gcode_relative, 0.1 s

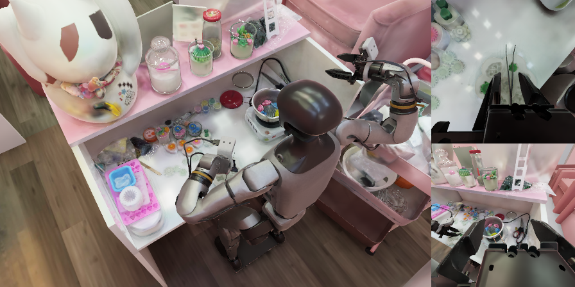R 165 -280 331, 88 36 -31, 36 -93 -5, 82. L 179 93 43, 29 -43 -85, -73 -67 9, 29. Camera -235 423 1005, 45 -30 -84, -55 -84 1

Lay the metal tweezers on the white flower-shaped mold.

T2 G91 G1 X0.0 Y0.0 Z0.0 A0.0 B0.0 C0.0 S30.4
